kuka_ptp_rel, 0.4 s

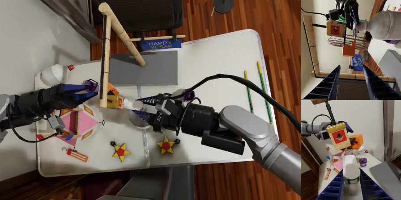R joints -41 -82 62 -117 -7 -30 -22, 332 -48 347, 24 96 -12, 93 -26 -25, 32. L joints -26 70 -34 -98 -16 -50 92, 381 99 365, 16 -98 -9, -23 5 -97, 52. Camera 284 -201 903, 11 19 -98, 0 -98 -19

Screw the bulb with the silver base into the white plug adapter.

R: PTP_REL {A1 -3.98, A2 -2.44, A3 0.02, A4 -4.59, A5 5.11, A6 5.94, A7 -2.30}
R: GRIP(0.0)
L: PTP_REL {A1 1.95, A2 -5.20, A3 4.05, A4 4.30, A5 -0.90, A6 -7.49, A7 11.48}
L: GRIP(52.3)
